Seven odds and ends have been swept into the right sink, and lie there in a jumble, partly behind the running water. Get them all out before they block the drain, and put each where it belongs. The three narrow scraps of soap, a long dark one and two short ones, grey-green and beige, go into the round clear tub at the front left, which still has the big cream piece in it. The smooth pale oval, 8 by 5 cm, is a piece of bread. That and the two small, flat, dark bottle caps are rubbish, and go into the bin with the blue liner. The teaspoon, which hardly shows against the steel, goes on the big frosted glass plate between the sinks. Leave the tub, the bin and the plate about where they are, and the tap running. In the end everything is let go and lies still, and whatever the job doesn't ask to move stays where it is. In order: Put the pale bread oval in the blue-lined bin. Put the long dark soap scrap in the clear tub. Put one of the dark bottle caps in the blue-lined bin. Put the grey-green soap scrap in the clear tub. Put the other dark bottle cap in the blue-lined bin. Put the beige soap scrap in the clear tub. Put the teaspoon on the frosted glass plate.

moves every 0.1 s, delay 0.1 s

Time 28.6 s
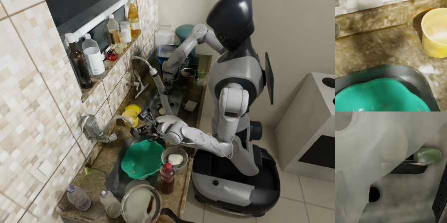C545 R493748530483593469406494534083e557646590 L459697425416528546548502587121e576723410

R498521489504488496500
R498513493503494498500
R499511494502495499500
R500510494502494498500
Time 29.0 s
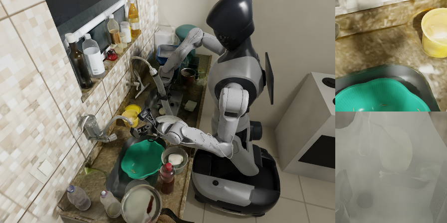C545 R492755526491596472402497521079e550649582 L459697425416528546548502587121e576723410

R500509495502495498500
R499508495502495499500
R500508496502495499500
R500508496501496498500
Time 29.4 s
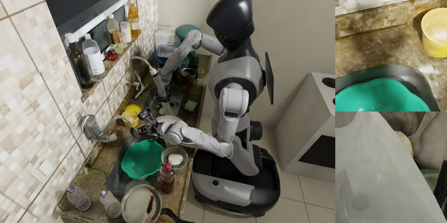C545 R492758525495596474401498513079e547651579 L459697425416528546548502587121e576723410

R500508496501496498500
R500508496501496499500
R500506496501497499500
R501503497
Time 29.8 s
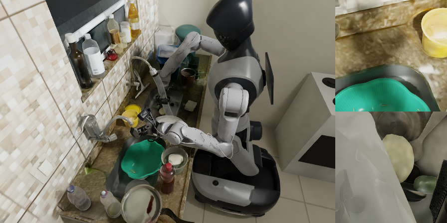C545 R491761524498597476400500508079e545652576 L459697425416528546548502587121e576723410

hold
hold
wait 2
R500511508502498500500
R500521516504496500500
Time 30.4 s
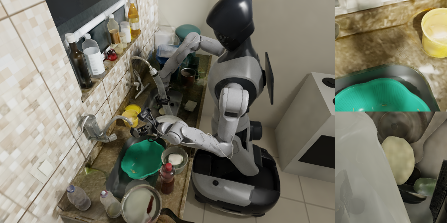C545 R491762524498597476400500507079e545653575 L459697425416528546548502587121e576723410

R502525518504496499500
R502524514504497499500
R501522509504497500500
R501520504504497500500
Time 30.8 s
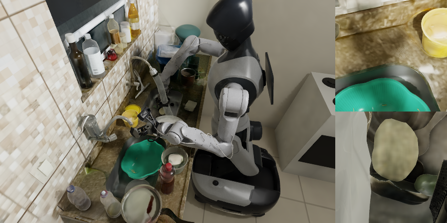C545 R491771530499598482400500502079e544658573 L459697425416528546548502587121e576723410

R500517501502498500500
R500515499501498500500
R500513500
R501511499
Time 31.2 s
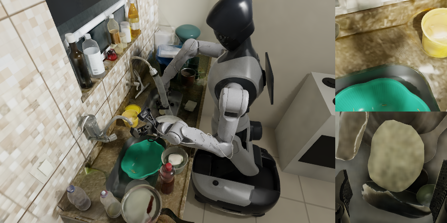C545 R491777531500599485400500499079e543662571 L459697425416528546548502587121e576723410

R500507500500500499494
R500503500500500500494
R499500499500500500488
R500500499500500500488
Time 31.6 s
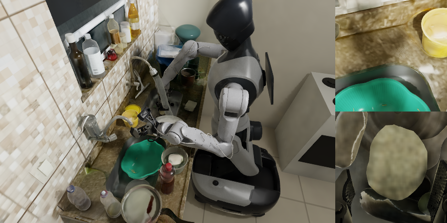C545 R492779531500599486400500498072e542664570 L459697425416528546548502587121e576723410

R500499500500500500488
R500500500500500500488
R499500501500500500488
R499500501500500500488
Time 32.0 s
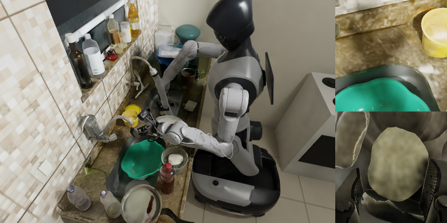C545 R492779531500599486400500498056e542664569 L459697425416528546548502587121e576723410

R500500500500500500488
R501500500500500500488
R501500500500500500488
R500500500500500500488
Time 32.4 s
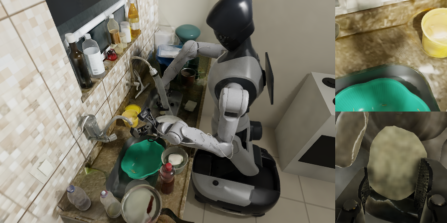C545 R492779531500599486400500498044e542664569 L459697425416528546548502587121e576723410

R499500501500500500494
R499500500500500500494
R500487499499501500494
R501475498499501500504
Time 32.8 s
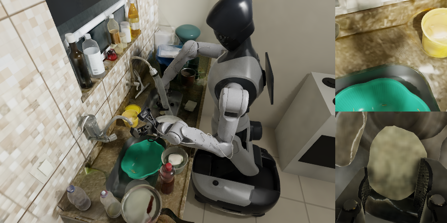C545 R492779531501599485400500499044e543663570 L459697425416528546548502587121e576723410

R499459496496503501500
R499451492494505501500
R497467495496504501500e506476510
R497487498
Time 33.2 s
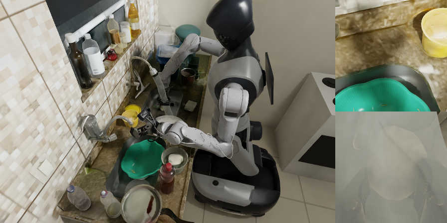C545 R493765529500598480400501503044e545654575 L459697425416528546548502587121e576723410

hold
hold
hold
hold
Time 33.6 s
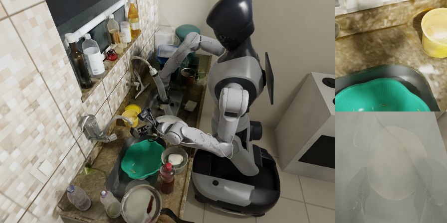C545 R492763529500598480400500504044e545651576 L459697425416528546548502587121e576723410

R500485504499504500500 L500504511499502498500
R502471508499507500500 L500508522497503496500
R499471511500507501500 L500507522497503496500
R500471512500507501500 L501505521498503497493
R503469515500507500500 L501506521498503496493
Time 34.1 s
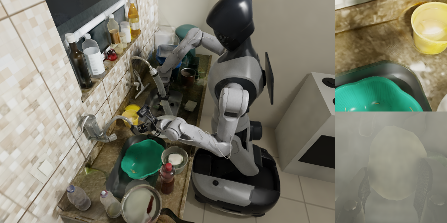C545 R493754532498598479401501512044e548646579 L459700432419533548551502586120e574723411

R502465518500508501500 L501507523498504496495
R500478512500505501500 L501503515499502498500
R501479513500505501500 L501505514498502498500
R505474517500507500500 L501507519498502497500e496499496
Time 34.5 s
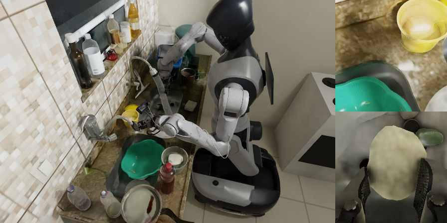C545 R494744537496598479402500521044e554639584 L460702439422538550554502584114e573723411

R503467521500508501500 L502508523498503496500e495499495
R501479514500505501500 L501505514498503498500
R502479514500505501500 L501505514498502498493
R505475518500506500500 L502507518498502497493
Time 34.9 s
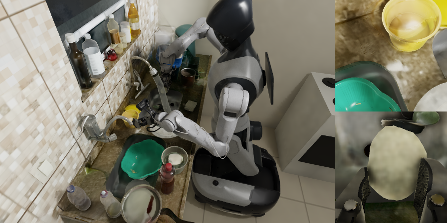C545 R496734542494598480404500529044e560633589 L460704446425542551557501582113e571723411

R503467522499508501500 L503509523498503496495
R501479514499505501500 L502505514499502497500e496498492
R502479514500505501500 L502505514498502498500e496498490
R505475517500506500500 L502508518497502498500
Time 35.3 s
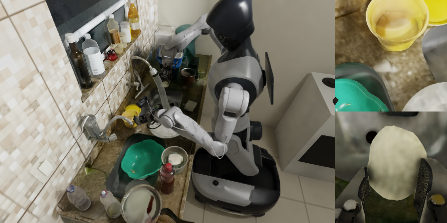C545 R497724549492598479407500537044e567629592 L461707453429547552559501581108e569723411

R503467521500507501500 L504510523498503497500
R502479513500505501500 L503506515499502498500
R502480513500505501500 L502506514499502498493e495498494
R505475517500506500500 L503508517498502497493e493498493
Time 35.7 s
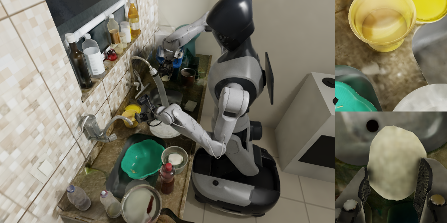C545 R498715555490597480411500545044e574625595 L462710459432550553562501579107e568722411

R503467521500508501500 L504509521497503497495
R501479513500505501500 L503506514498502498500
R501480514500505501500 L503506514499502498500
R504475519500507500500 L503509517498501498500
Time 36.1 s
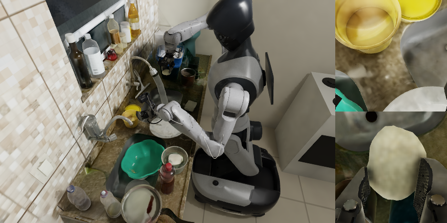C545 R500705561488597481415500552044e580622597 L463713466435554553564501577101e566722410

R503468523500508502500 L504510522498502497500e493498498
R502480515500505502500 L504506515499502498500e493497493
R503482516500506501500 L504507514498502499493
R505478522500508500500 L505510519498502498493
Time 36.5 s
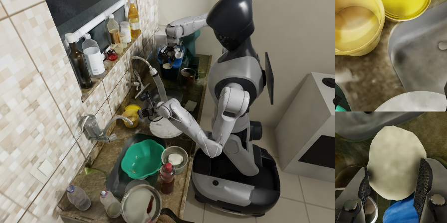C545 R501696567485597482420499559044e586620598 L465716472438557553565501576100e564721410

R503475523500508501500 L505510522498503497495
R504478526500508502500 L506512524498503497500
R506480530500509501500 L506514527497502497500e491498504
R505486522500507501500 L506510520498502498500e492498499
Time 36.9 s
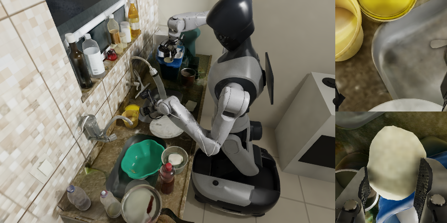C545 R503688577483597484426498568044e591619600 L467721481442561553568500574095e562722412

R504491523500507501500 L505510520498503498493
R507494529500508501500 L506515525497503497493
R508497535499509501500e515499502 L509518532497503496492
R509500535499509501500e514498501 L510517532497503497500
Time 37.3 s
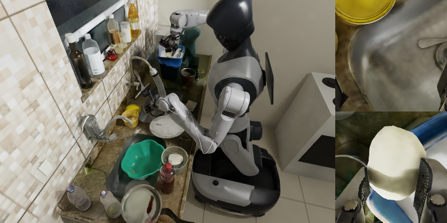C545 R506684587481597486434498575044e596621601 L469726490446565553570500571088e559721415

R509504535500509500500 L510517531497503497494
R508507533500509500500 L510518531497503496500e491498511
R509512532499509500500 L510518531497503496494e490497512
R510514531499509500500 L510517530497503497500
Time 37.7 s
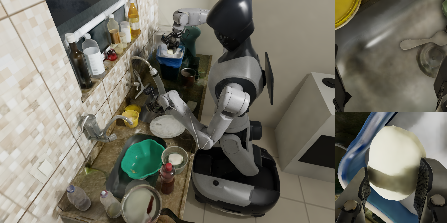C545 R509686600479597488444498583044e601621603 L473734502451570552573500569081e557721421

R510517529499509500500e508505504 L511517531497503497494
R509518527499509500500e507504502 L511517531497503497500
R510518525500508499500 L511517531497503497494
R508517520499507499500 L511517530497503497500
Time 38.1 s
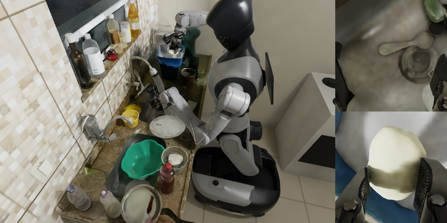C545 R513693611478597490454499589044e604624605 L477741514457575550575499566075e555720427

R507516515499506500500 L511518530496502497500
R506516512499506500500 L511518530496502498500
R506515507499505499500 L512517531497503498500
R505514505500505499500 L512517530497502497500
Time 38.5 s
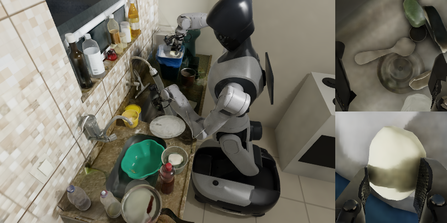C545 R515699617477597491462500593044e606628606 L482748525461579547577500564072e553718435

R503509503500503500525 L511516528497502497500
R502504501499500500525 L510515526497502498500
R500500500500500500517 L508513522497501498500e490492513
L508511520498501498500e489491511
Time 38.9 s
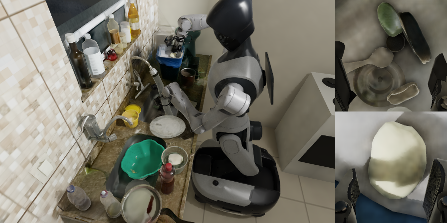C545 R516702618477597492465500594066e607629607 L486755536465582545578499562072e552716443

R500490500499500501500 L506508517498501499500
R500479500499499502500 L506508516
R498472501498500506500 L505505512499501500500
R498473500498500508500e516499499 L503504508e492495503
